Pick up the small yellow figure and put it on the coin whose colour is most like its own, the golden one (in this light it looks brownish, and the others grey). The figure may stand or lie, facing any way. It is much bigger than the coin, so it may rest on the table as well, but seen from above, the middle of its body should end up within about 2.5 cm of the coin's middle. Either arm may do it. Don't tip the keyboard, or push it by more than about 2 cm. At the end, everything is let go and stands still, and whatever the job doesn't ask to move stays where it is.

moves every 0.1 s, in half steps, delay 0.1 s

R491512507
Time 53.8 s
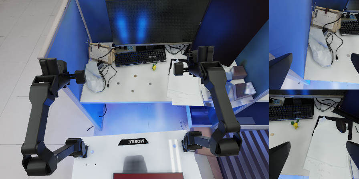C559 R567652377495567574600500506086 L416648363495564577600500506086

R485522515
R466550534504498500500
R451570547506496500500
R440590560504496500500
R438594566504496500500
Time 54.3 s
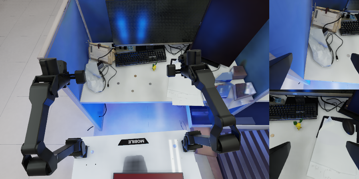C559 R559664384494566575600500508086 L416648363495564577600500506086

R437598568506496500500
R435598568506496500500
R439594572506496500500
R441594574506496500500
R449588573506496500500
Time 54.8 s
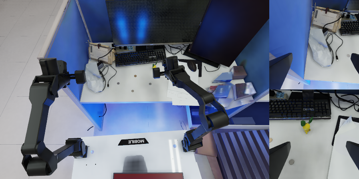C559 R544689401492563577599499511086 L416648363495564577600500506086

R455580569
R466560560
R475548550
R486528535
R494518526
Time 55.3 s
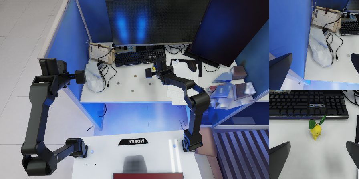C559 R535706416491562578599499513086 L416648363495564577600500506086

R499508512
R498502504
hold
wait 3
R500504506502498500500
R497508512
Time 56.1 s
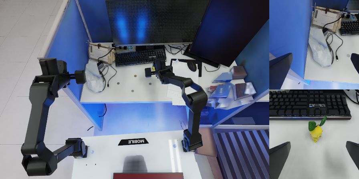C559 R534708418491561579599499512086 L416648363495564577600500506086

R494520528
R493528540
R493534544
R493532546502498502500
R493530540502498500467
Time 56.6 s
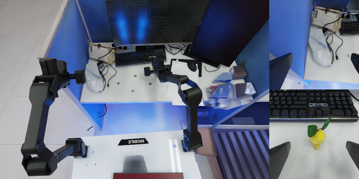C559 R533714426491561579599499513086 L416648363495564577600500506086

R496526536500500500467
R496520530500500500481
R496514524
R497510516
R499506510
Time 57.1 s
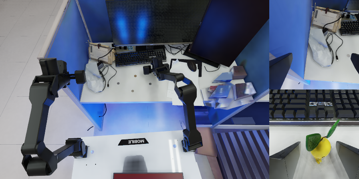C559 R532720434490560579599499513053 L416648363495564577600500506086

R500504504500500500466
R500500502500500500466
R498502500500500500479
hold
hold
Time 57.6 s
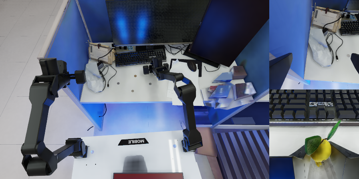C559 R532721435490560579599499513022 L416648363495564577600500506086

hold
R500500500500500500506
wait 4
R500492498
R498482498500498500500
R482466493500494500500
R467456488500490500500
R443456478500488500500
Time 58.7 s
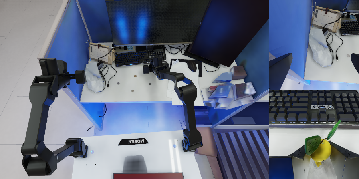C559 R530717434488561579599499516023 L416648363495564577600500506086

R430464471500486500500
R422478467500486500500
R420484467500486500500
R420494467500488500500
R420502465500488500500
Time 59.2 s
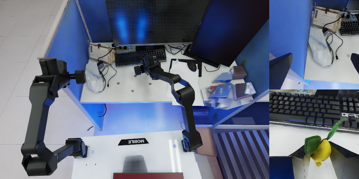C559 R512711426478561576596499528023 L416648363495564577600500506086

R424512467502486502500
R430522471500486502500
R449530479500490500500
R463532486500492500500
R481526491
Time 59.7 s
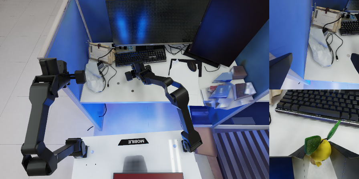C559 R495715419470561574593499538023 L416648363495564577600500506086

R494520498
R500510500
hold
hold
hold
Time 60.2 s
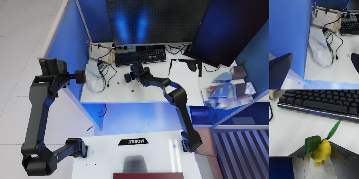C559 R494718418469560574592499539023 L416648363495564577600500506086

R498502500500498500500
R498504500
R500510500
R500508500
R498510498
R498510500
R500508500
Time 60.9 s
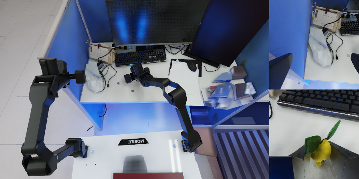C559 R494720418469561573592500539023 L416648363495564577600500506086

R500508500
R500510500
R500500500
R500500500
hold
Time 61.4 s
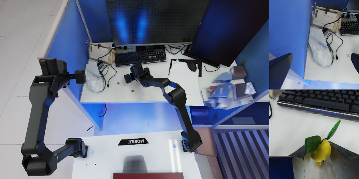C559 R494720419469560574592500539023 L416648363495564577600500506086

hold
hold
R500502500500500500529
R500500500500500500529
R500502500500500500518
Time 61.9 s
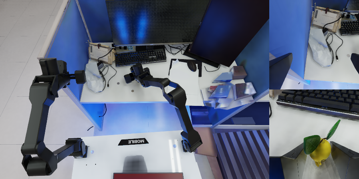C559 R494721419469560573592500539044 L416648363495564577600500506086

hold
hold
hold
hold
R500500500500500500517
R500500500500500500517
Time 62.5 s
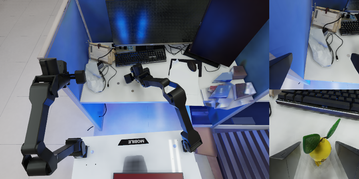C559 R494721419469560573592500539057 L416648363495564577600500506086

R505492490500500500524
R509484481500500500514
R519464457500500500508
R524446439
R530434434
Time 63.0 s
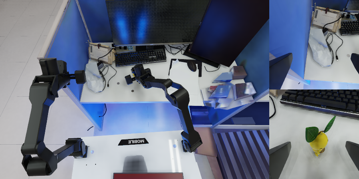C559 R496716413468561573592499540085 L416648363495564577600500506086

R530434436
R521450453
R512468471
R507484488
R504496496
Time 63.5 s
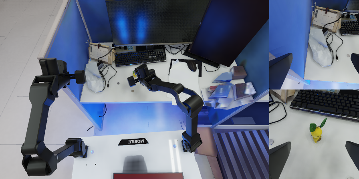C559 R501703401468560573592499540085 L416648363495564577600500506086

hold
hold
hold
hold
hold
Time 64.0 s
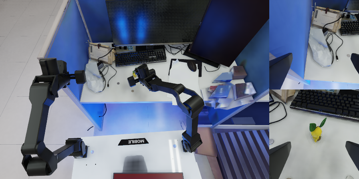C559 R501703401468560573592499540085 L416648363495564577600500506086

hold
hold
hold
hold
hold
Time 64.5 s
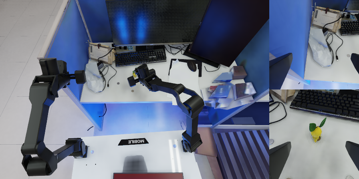C559 R501703401468560573592499540085 L416648363495564577600500506086

hold
hold
hold
hold
hold
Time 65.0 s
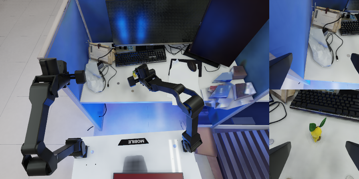C559 R501703401468560573592499540085 L416648363495564577600500506086

done
